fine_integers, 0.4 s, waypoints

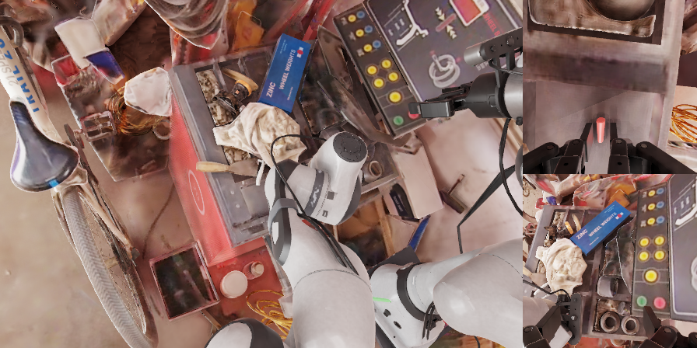R 353 -439 389, 48 0 -88, 1 -100 1, 88. L 337 -300 -3, -1 -11 -99, -100 -2 1, 22. Camera 218 148 924, 21 -35 -91, -44 -87 23
35308,-43950,38941,30420,235,7693,8840,33704,-29988,-276,21836,-21399,1104,2175

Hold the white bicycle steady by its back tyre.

35308,-43952,38944,30419,236,7693,8840,33646,-29864,-274,21830,-21426,1228,1476
